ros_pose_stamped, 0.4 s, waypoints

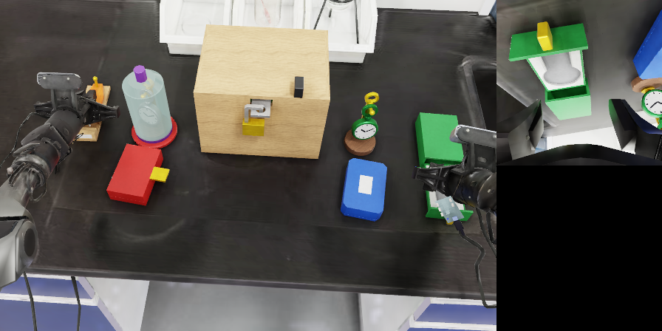R 512 -340 86, 66 2 -75, 13 98 13, 63. L 704 374 42, 91 0 -41, 0 100 0, 0. Camera 17 -17 816, 56 4 -82, 7 -100 0
right_pose: {position: {x: 0.5124, y: -0.3395, z: 0.0857}, orientation: {x: 0.083, y: 0.933, z: 0.040, w: 0.349}}
right_gripper: {position: 0.0631}
left_pose: {position: {x: 0.7043, y: 0.3739, z: 0.0419}, orientation: {x: -0.001, y: 0.839, z: 0.003, w: 0.544}}
left_gripper: {position: 0.0000}

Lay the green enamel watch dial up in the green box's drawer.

right_pose: {position: {x: 0.5595, y: -0.2845, z: 0.0900}, orientation: {x: 0.068, y: 0.930, z: 0.162, w: 0.322}}
right_gripper: {position: 0.0673}
left_pose: {position: {x: 0.7050, y: 0.3741, z: 0.0487}, orientation: {x: -0.005, y: 0.837, z: 0.001, w: 0.548}}
